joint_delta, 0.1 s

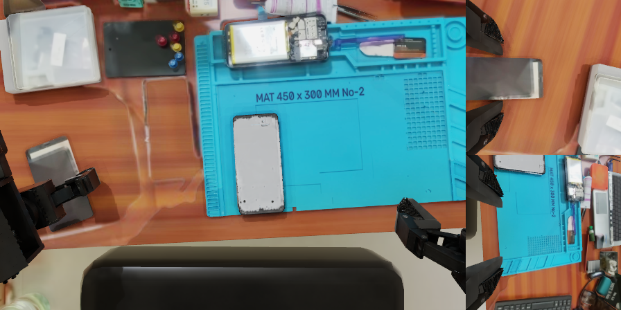R joints -18 -64 80 -114 -85 1 -48, 256 -251 143, 42 0 -91, 0 -100 0, 82. L joints -11 40 -56 -71 91 16 35, 267 302 -3, 19 7 -98, 32 -95 0, 79. Camera 298 21 703, 2 0 -100, 0 -100 0

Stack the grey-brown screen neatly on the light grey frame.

L498500500500501502501492
